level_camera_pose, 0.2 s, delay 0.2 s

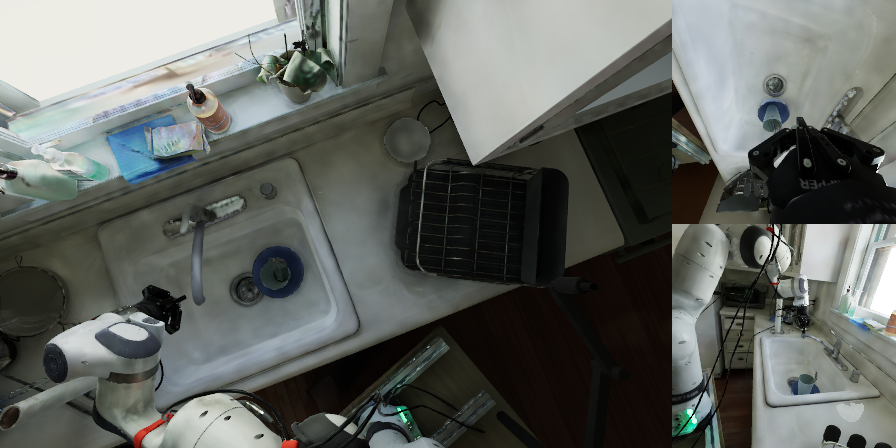R -390 999 -78, 23 95 23, -55 -6 83, 0. Camera 1151, 0 99 11, 100 0 0
R402750230523595523445494583000

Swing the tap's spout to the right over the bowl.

R414752238521597516442500581000
